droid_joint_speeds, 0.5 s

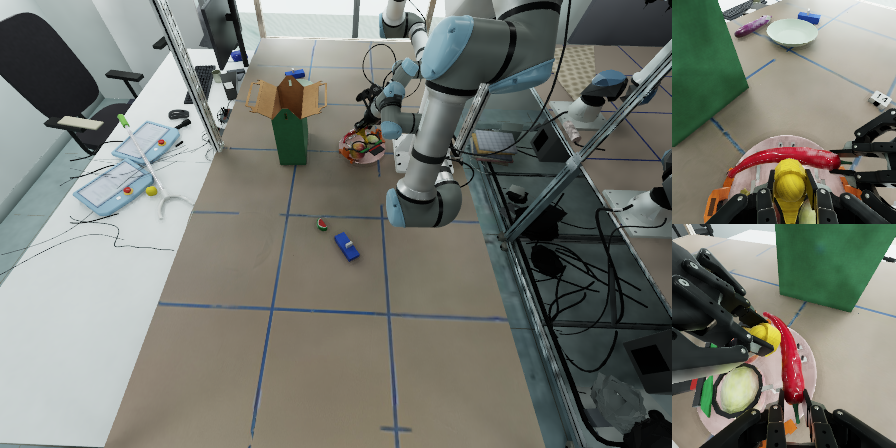R joints -2 -77 116 -65 56 58, 256 -95 90, 53 29 -79, 46 -89 -2, 25. L joints -10 -122 -107 -113 -78 -33, 301 -25 125, 35 -41 -84, -76 -65 0, 40. Camera 388 1115 996, 1 -56 -83, -100 -3 1

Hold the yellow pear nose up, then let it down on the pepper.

[0.00, 0.02, -0.08, 0.06, 0.00, 0.00, 1.00, 0.00, 0.00, 0.00, 0.00, 0.00, 0.00, 1.00]
